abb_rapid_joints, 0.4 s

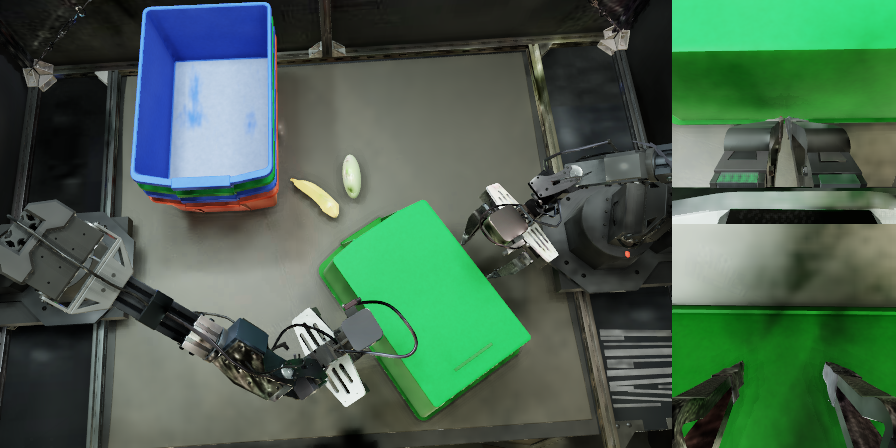R joints -17 -31 74 63 33 -99, -38 -236 82, -35 58 -74, -85 -52 -1, 64. L joints -33 27 5 46 50 -88, -164 -20 78, 31 -53 -79, -87 -50 -1, 0. Camera -285 9 1061, 31 -1 -95, -6 -100 -1
T_ROB_R: MoveAbsJ [-17.2,-31.2,74.3,63.1,32.9,-99.0], vmax, fine, tool0;
T_ROB_R: g_MoveTo 64.2;
T_ROB_L: MoveAbsJ [-32.8,26.9,5.0,46.1,50.3,-88.0], vmax, fine, tool0;
T_ROB_L: g_MoveTo 0.0;

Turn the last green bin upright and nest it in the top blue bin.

T_ROB_R: MoveAbsJ [-11.8,-29.4,73.3,65.4,28.6,-97.0], vmax, fine, tool0;
T_ROB_R: g_MoveTo 65.2;
T_ROB_L: MoveAbsJ [-31.6,27.6,3.9,45.7,49.8,-86.5], vmax, fine, tool0;
